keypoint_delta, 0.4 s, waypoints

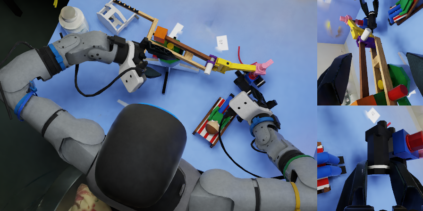R 240 928 244, -12 54 83, 65 -59 47, 24. L 13 802 274, 86 50 -10, -50 80 -32, 64. Camera 1008, 0 98 22, 100 0 0

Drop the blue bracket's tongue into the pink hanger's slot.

R498507499517484513485512491 L500500500500500500500500500
